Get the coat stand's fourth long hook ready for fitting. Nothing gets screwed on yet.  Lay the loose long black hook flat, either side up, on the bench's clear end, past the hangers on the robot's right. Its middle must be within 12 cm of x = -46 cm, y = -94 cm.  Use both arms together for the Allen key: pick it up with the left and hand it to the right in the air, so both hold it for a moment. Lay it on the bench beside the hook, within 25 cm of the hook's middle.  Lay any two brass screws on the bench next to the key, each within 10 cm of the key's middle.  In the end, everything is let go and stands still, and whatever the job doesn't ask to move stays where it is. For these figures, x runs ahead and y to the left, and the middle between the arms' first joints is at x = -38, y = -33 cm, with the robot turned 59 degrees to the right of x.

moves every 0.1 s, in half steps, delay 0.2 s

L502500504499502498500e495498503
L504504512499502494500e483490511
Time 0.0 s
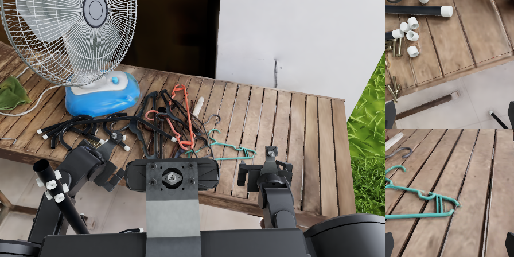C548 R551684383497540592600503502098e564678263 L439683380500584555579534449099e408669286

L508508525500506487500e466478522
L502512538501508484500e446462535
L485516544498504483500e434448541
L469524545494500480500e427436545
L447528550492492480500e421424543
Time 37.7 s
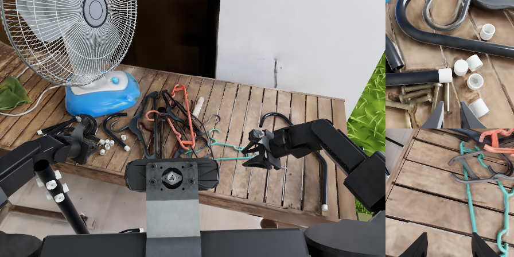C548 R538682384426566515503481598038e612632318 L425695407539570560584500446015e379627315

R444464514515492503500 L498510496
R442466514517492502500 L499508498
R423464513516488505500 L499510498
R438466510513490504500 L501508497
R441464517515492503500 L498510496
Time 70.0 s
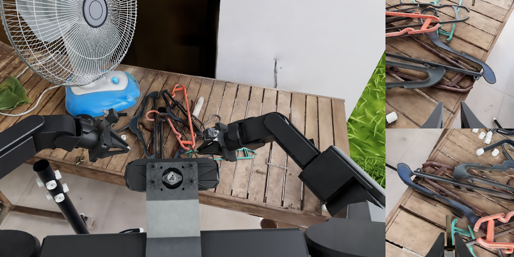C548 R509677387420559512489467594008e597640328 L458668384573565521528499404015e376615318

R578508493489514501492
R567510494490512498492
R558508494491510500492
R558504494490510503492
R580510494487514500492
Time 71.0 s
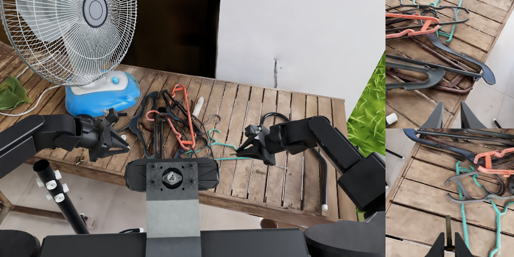C548 R537678384421560514504482598008e612634317 L458667383573565521528499404015e376615318

R560520494491512500492
R558530486489512501492
R562536481487514500492
R571542481486514498492
R563542483488514499492
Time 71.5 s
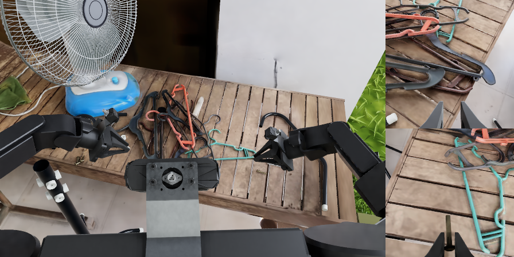C548 R550682383423562516512489599008e616632313 L458667383573565521528499404015e376615318

R554544483490512498492
R536530483493508499492
R528524490495508498492
R525522492496506500492
R528528488494508501492
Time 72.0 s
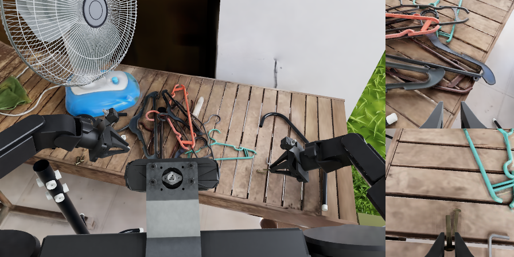C548 R561690380425563517519496598008e619631309 L458667384573564521528499404015e376615318

R528526488493508499492
R523522488495506498492
R517518493
R512520494
R509522491
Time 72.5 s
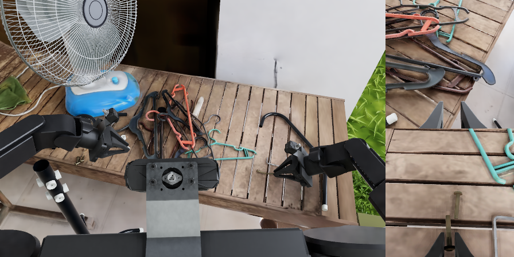C548 R565695379425564518523498597008e619632308 L458667384573564521528499404015e376615318

R506524490
R503522489
R502516490
R497514490
R495512491
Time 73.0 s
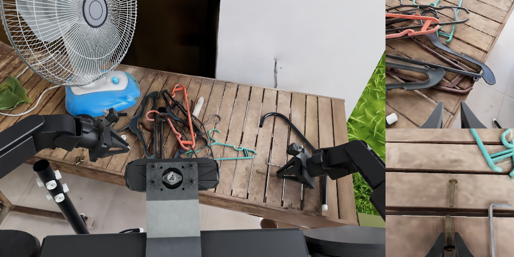C548 R567697379426564520524498597008e619632308 L458667384573564521528499404015e376615318

R495512491
R493510490496500502519
R495510491496500502519
R497506495498500501516
R498502496
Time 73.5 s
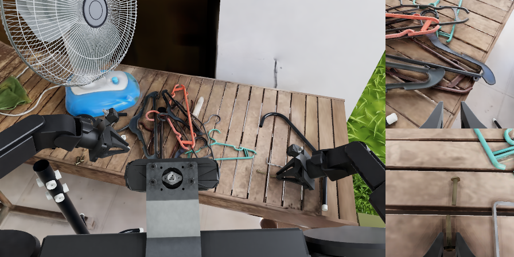C548 R567698379426564520524499597023e619632308 L458667383573564521528499404015e376615318

R498504496
R498504496
R498502496
R498504496
R498504496
R498502496
R498502496
R498504496
R498504496
R498504496
R498502496
R504476495
R508452494
R534418496
R561392504508500498500
